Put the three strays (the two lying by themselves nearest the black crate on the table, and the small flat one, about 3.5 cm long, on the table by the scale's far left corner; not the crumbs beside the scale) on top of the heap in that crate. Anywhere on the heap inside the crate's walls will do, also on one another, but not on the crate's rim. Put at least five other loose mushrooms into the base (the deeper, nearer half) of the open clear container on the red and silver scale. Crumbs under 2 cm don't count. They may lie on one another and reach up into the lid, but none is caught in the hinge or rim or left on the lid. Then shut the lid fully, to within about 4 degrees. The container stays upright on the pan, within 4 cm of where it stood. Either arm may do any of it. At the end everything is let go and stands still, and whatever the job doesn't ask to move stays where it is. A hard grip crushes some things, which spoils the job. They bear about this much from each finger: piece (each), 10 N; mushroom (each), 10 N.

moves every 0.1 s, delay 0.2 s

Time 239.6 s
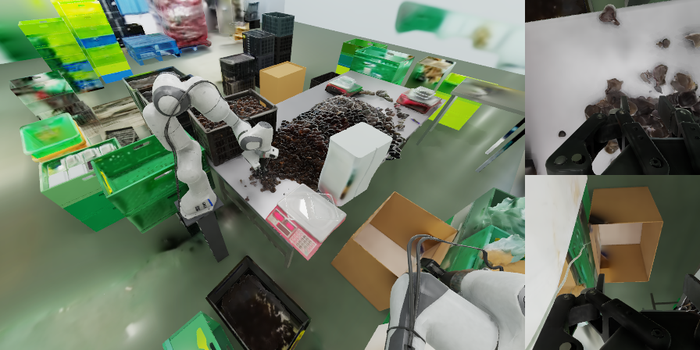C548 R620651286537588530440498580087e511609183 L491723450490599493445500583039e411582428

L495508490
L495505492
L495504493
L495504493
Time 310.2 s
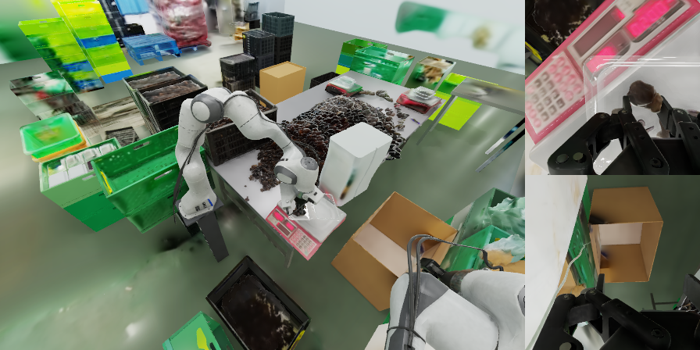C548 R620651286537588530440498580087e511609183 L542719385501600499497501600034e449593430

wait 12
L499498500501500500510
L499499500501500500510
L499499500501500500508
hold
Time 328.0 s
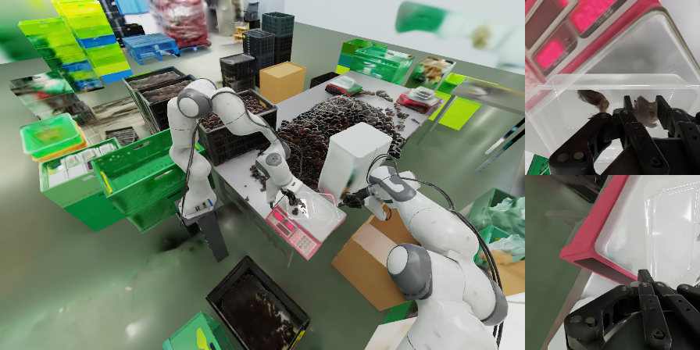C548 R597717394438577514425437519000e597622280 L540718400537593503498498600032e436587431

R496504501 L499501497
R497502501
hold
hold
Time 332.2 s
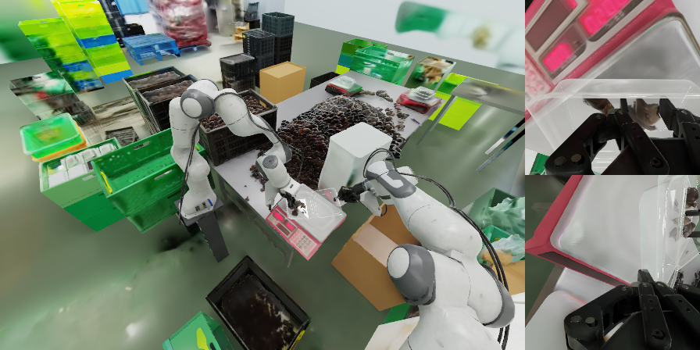C548 R589707397436575518427434516000e594617278 L540720397540592501498500600041e438588431

R519497492499500511500 L501507499
R523516495500499510500 L501507499
R517521498500499508500 L501507499
R502521501500498507500 L501507499
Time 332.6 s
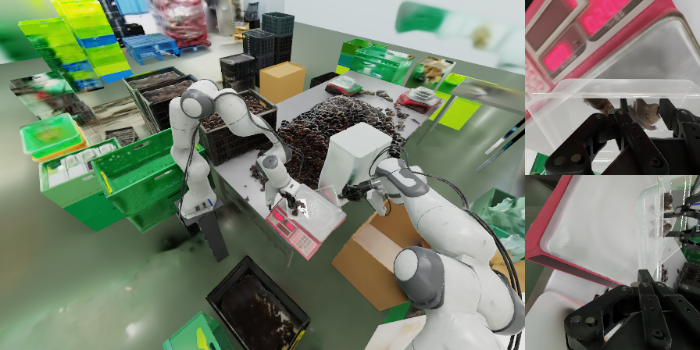C548 R591701394430569519433428517000e596616276 L540720397540592501498500600041e438588431

R488515503500498505500 L501507499
R476499503500498503500 L501507499
R469487503 L501507499
R470470502 L501507499
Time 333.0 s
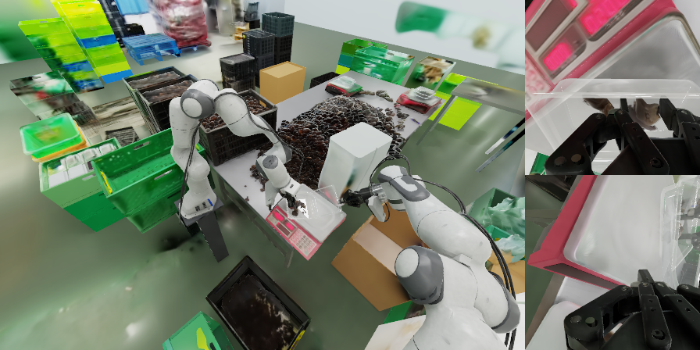C548 R592710393427565518437424516000e599621278 L540720397540592501498500600041e438588432

R471458498499501498500 L501507499
R470450495498501494500 L501507499
R468446492496502491500 L501507499
R463453490495502490500 L501507499
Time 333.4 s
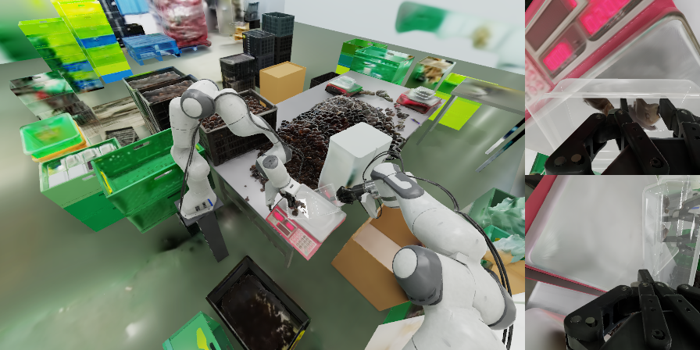C548 R583704396425564518437423513000e596618278 L540720397540592501498500600041e438588432

R462462489495502489500 L501507499
R469475488495502490500 L500507499
R474486487495502490500 L500507499
R480492488495502491500 L500507499
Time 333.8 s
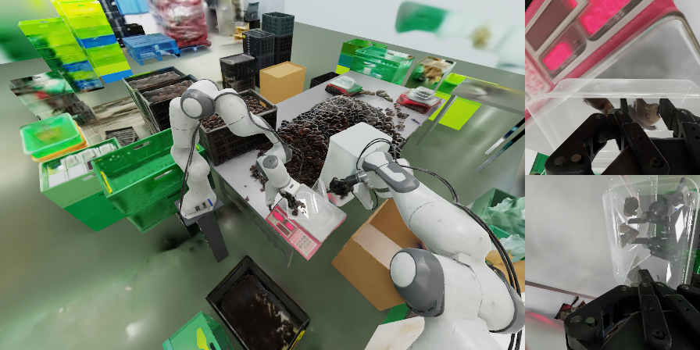C548 R571691397430569518433427514000e589610274 L540720397540592501498500600041e438588432

R483495489496502492500 L500507499
R486495490496501492500 L500507499
R492495491497501494500 L500507499
R494495492497502494500 L500507499
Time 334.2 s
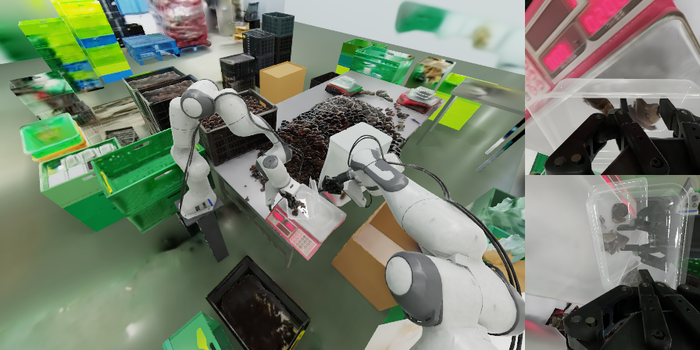C548 R563689396434573516428432516000e584605272 L540720397540592501498500600041e438588432

R496496492497502495500 L500507499
R495496492497502495500 L500507499
R494496493497501495500 L500507499
R493496493497501495500 L500507499
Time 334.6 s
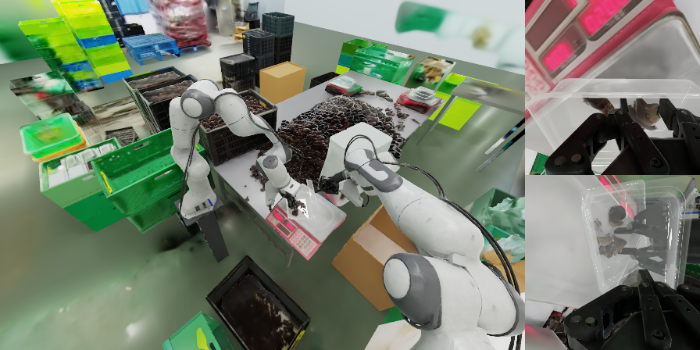C548 R560688396436575516427434516000e582604272 L540720397540592501498500600041e438588432

R493496494497502494500 L500507499
R496495494497502495500 L500507499
R499495493497502496500 L500507499
R502495493497502496500 L500507499
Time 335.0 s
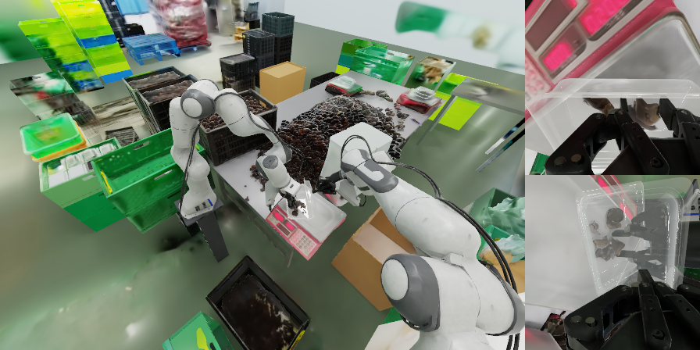C548 R557689395438577515425436517000e580603272 L540720397540592501498500600041e438588432

R504495493498502497500 L500507499
R504495494498501497500 L500507499
R504495494498501497500 L500507499
R504495494498501497500 L500507499
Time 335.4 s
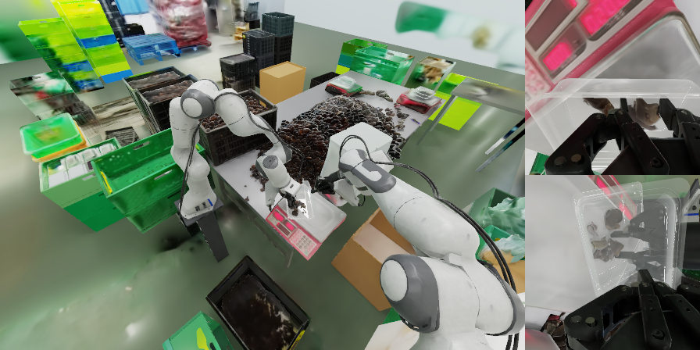C548 R556689395438577515425437517000e580603271 L540720397540592501498500600041e438588432

R502496495 L500507499
R501498496 L500507499
R500500498 L500507499
R500501499 L500507499
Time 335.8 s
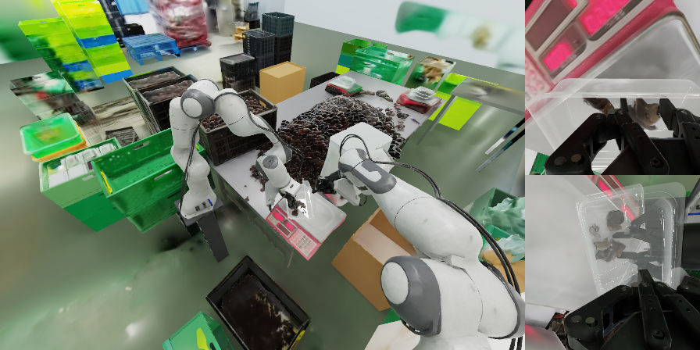C548 R557687394441579515423439519000e579602270 L540720397540592501498500600041e438588432

L500507499
L500507499
L500507499
L500507499
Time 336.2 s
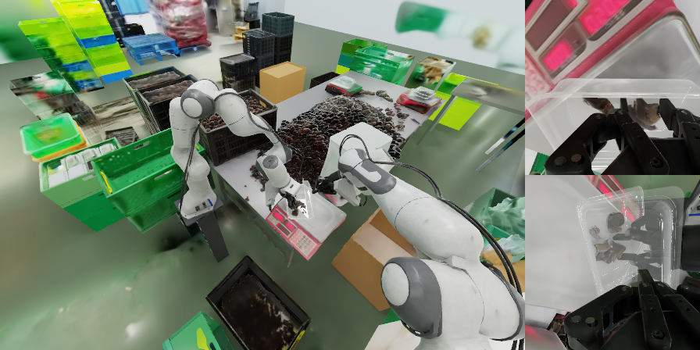C548 R557687393441579514423439519000e579601270 L540720397540592501498500600041e438588431

L495493499500500502506
R499501501 L491482498500500502506
L489480500500501502505
R498501501 L487477505503501500500
R498501501 L484479511505501499500
R498501501 L484483513507501498500
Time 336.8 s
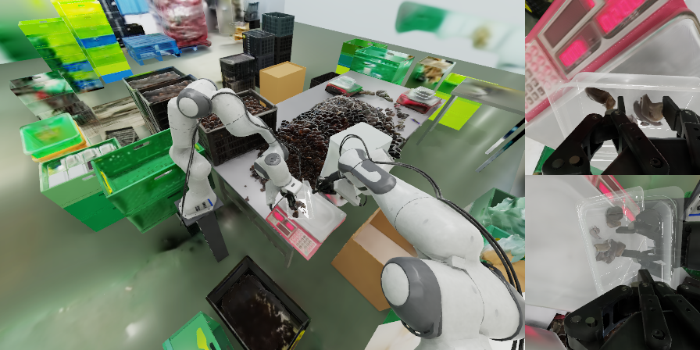C548 R557687393441579514423439519000e579601270 L539717394537593496497506600047e435587429

R497501501 L477476514508501498500
R496501501 L473470513507501497500
R493502501 L464465510506501497500
R490503501500500499500 L456462508506501498500
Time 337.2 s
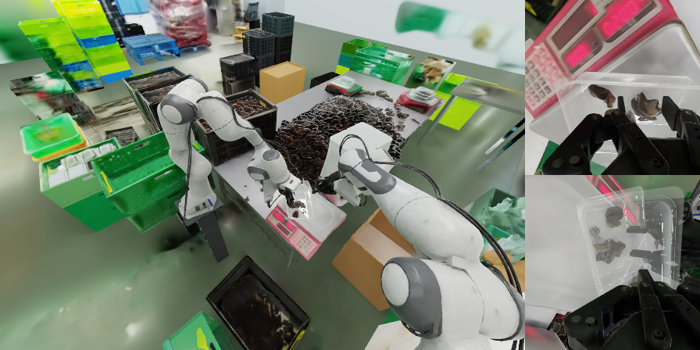C548 R557687393441579514423439519000e579601270 L536713395536593495497506600047e426584418

R488503501 L452463506506501499500
R484505501500500498500 L449464506505500499500
R482506502 L447466507504500499500
R481508503500501497500 L447469507503500500500
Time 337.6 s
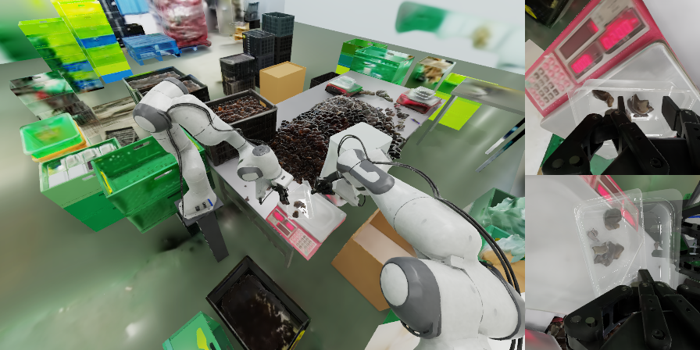C548 R555688393441580513423439519000e578601270 L526705395538593497498504600047e408583409

R479511503500501496500 L446470507
R478513503500502495500 L446470506
R477515503500502495500 L447471505
R476520503500502494500 L459478505
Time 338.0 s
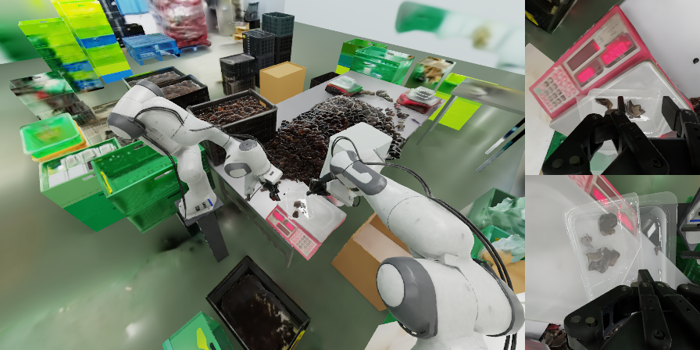C548 R550690393442581512421441519000e576601271 L514697395538593499497502600047e387587406

R476524503500501493500 L472486505
R482520504501501495500 L482493505
R485521505501501496500 L488499503
R489520505501502497500 L491501501
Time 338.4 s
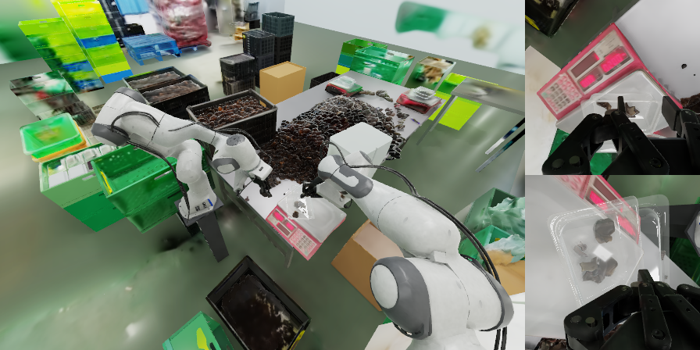C548 R543695392447584510418446520000e574601272 L505691396539592501498500600047e370593406

R492519506501502497500 L492502499
R493518506501502497500 L493500499
R494516506501501497500 L495499500
R495513506501501497500 L497499500
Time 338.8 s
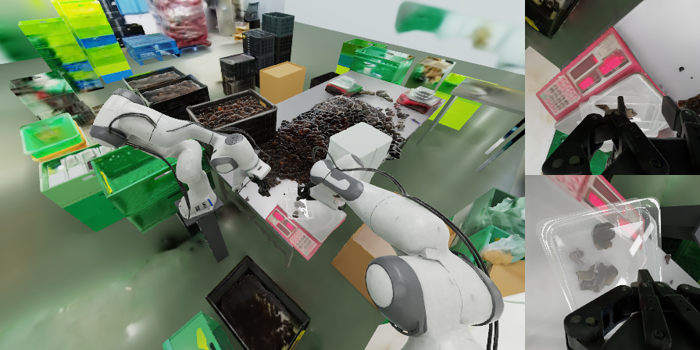C548 R539700392449586510417448521000e572602273 L503691396538592501497501600047e368594406

R497512506502501498500
R498512506
R499511506
R499511505 Le500502494
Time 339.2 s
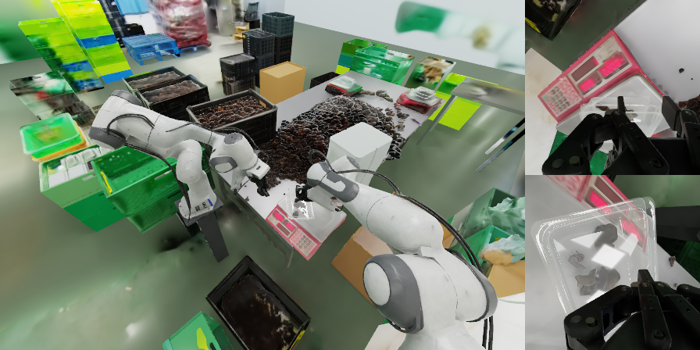C548 R538704392451586510416450521000e572603274 L502691396538592500498501600047e366595405

R499511505 Le500502493
R499509505
R498507506 L502500503
R498505506 L502499503
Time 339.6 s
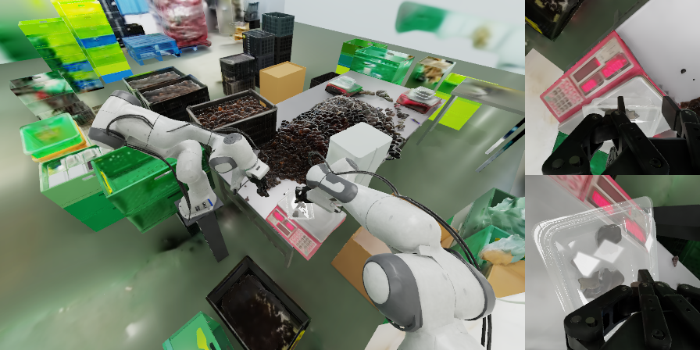C548 R538706392451586510416450521000e572604275 L502691396538592499498501600047e366595405

R498505506 L502499502
R498505506
R498505506
R498505504 L501499498
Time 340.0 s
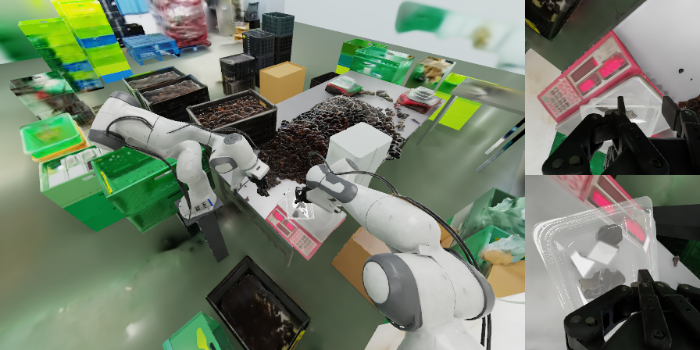C548 R538706392451586510416450522000e572604275 L502691397538592500498500600047e366596404

R499505503 L501499498
R500505501 L501499498
R501505500 L501499499
R501504500
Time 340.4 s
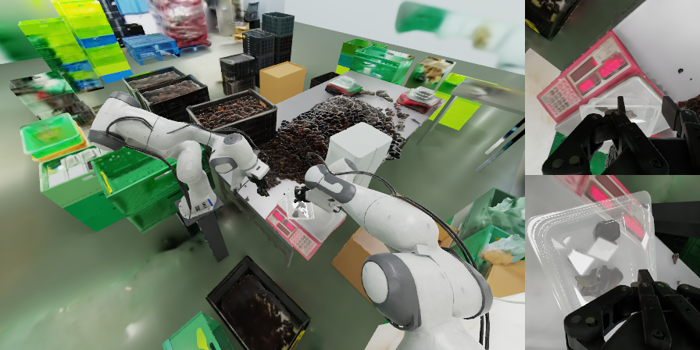C548 R537706393451587512416450521000e572604275 L502691397538592501498500600047e366596404

R501504500
R501504499
R501504499
R503495499
R504486499
R506471498
R508457497
R507458496
R506465494
R505475492
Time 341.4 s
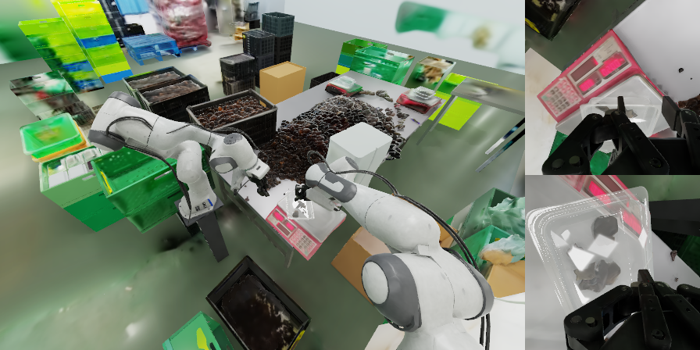C548 R538703395452587513416450520000e571603274 L502691396538592500498500600047e366596404

R504484492497501500500
R503487492497501500500
R503488494
R502490496
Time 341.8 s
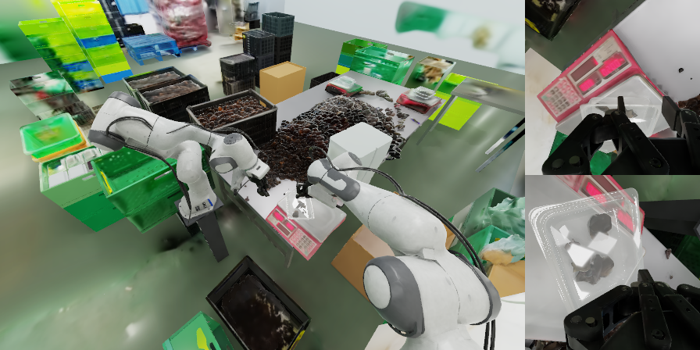C548 R539698394452587513416450520000e571602273 L502691396538592500498500600047e366596404

R501494498
R500498499
hold
R499502500
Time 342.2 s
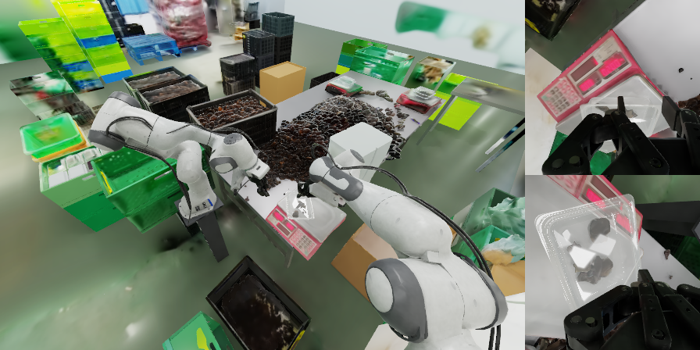C548 R540695393452587512416451521000e571600271 L502691396538592500498500600047e366596404

R499502500
R499502500
R499502500
R499502500
R499502500
R499502501
hold
hold
R499500502
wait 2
R501501502
R501501502
R501500502
R505493501500500500540
R509485500500500500540
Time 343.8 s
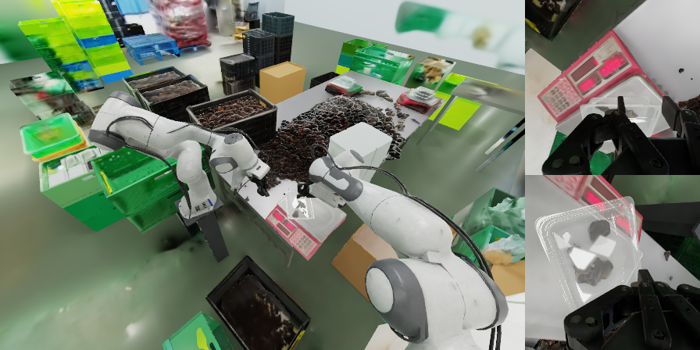C548 R540695392452587511416451521000e571600271 L502691396538593500498501600047e366596404

R518471497500500500540
R524458493500499500540
R530447489499499500540
R532441486499499500531
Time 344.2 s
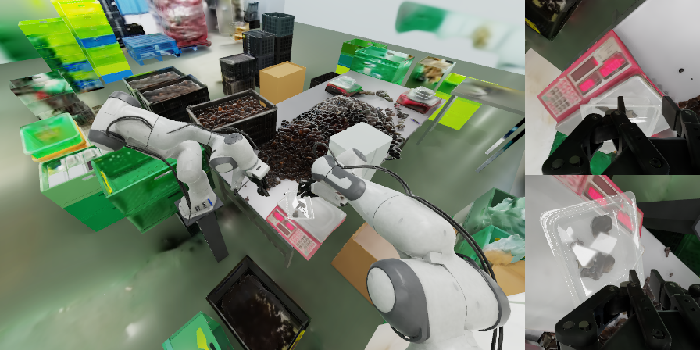C548 R543693393452587513416450522025e572600270 L502691396538593500498501600047e366596404

R529445485499498500522
R525453485499498500513
R517466488
R512475490
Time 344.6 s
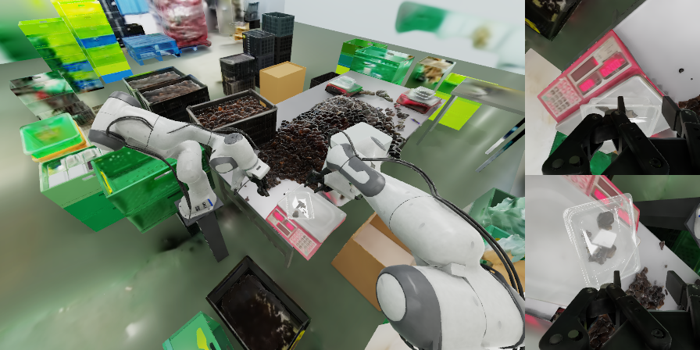C548 R551680392452587513416450522056e573597266 L502691396538593500498501600047e366596404

R506485492
R503491493
R501494493
R501495493
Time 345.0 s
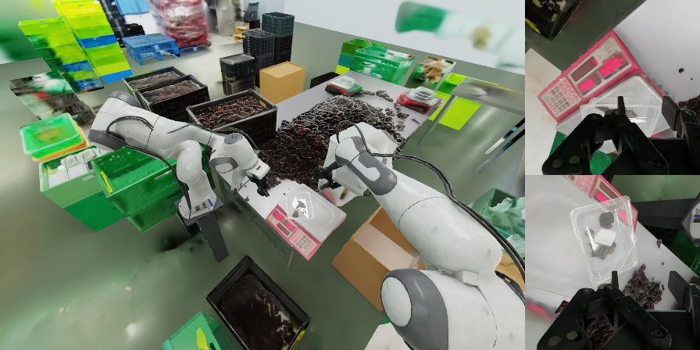C548 R556671391452587513416450522060e574596264 L502691396538593500498501600047e366596404

R501495495
R501496496
R500497498
R498499499
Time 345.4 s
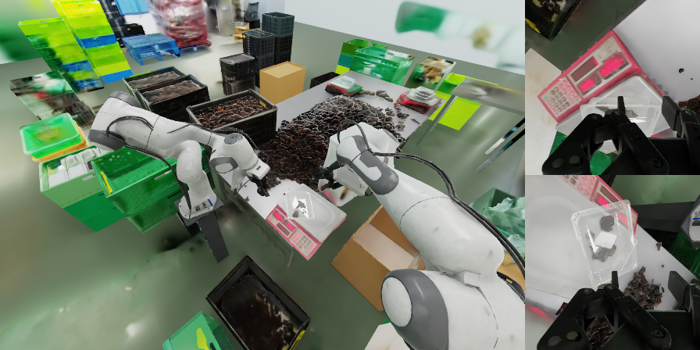C548 R556671389451587511416450522060e574595264 L502691396538593500498501600047e366596404

R497500500
R498501500
hold
hold
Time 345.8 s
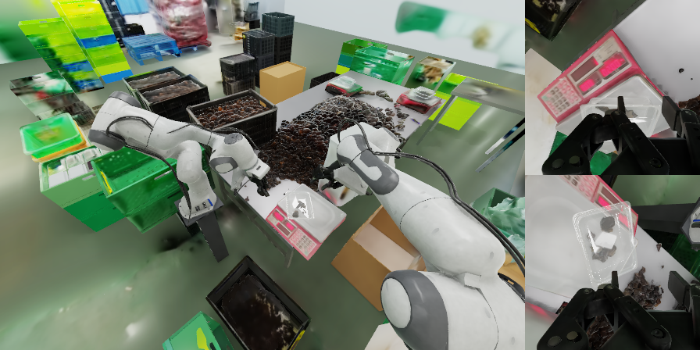C548 R556670389452587511416451521060e573595263 L502691396538593500498501600047e366596404

hold
hold
hold
hold
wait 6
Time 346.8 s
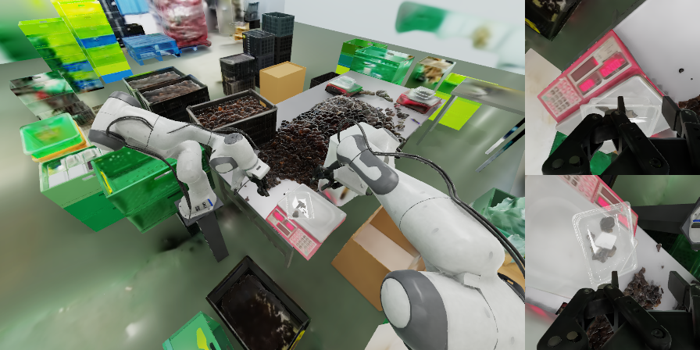C548 R556670389452587511416450521060e573595263 L502691396538593500498501600047e366596404

hold
hold
hold
hold
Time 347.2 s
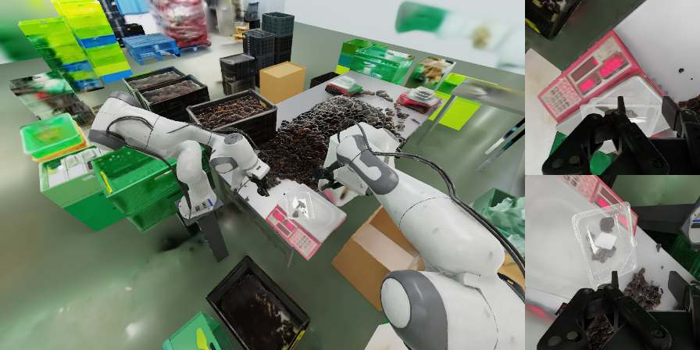C548 R556670389452587511416450521060e573595263 L502691396538593500498501600047e366596404

done
